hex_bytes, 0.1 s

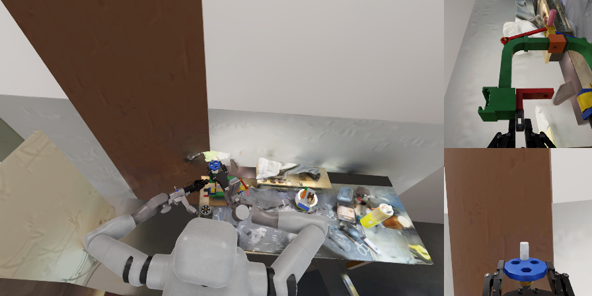R -19 809 576, -49 -28 83, 85 4 52, 58. L -68 982 590, 86 2 51, -2 100 -1, 12. Camera 1193, 2 76 65, 100 -2 0

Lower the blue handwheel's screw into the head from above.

7C08037FE800800800626800800800800800800FFF
